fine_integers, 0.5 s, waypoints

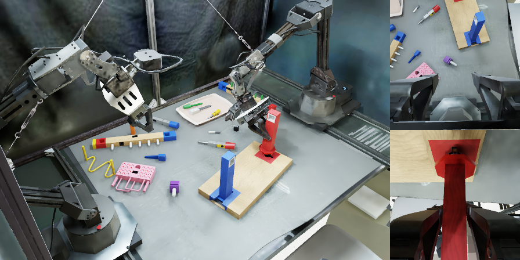R -63 -121 104, -68 -11 -72, 17 -99 0, 24. L -10 297 311, -4 -48 -87, -100 8 0, 48. Camera -573 586 755, 63 -49 -60, -62 -79 0
-6260,-12123,10375,28494,2395,-11502,2398,-998,29739,31055,18469,-20079,4795,4822

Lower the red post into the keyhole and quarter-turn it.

-6406,-12279,9575,28464,2533,-11504,0,-1163,29509,30264,18544,-20409,4514,4850
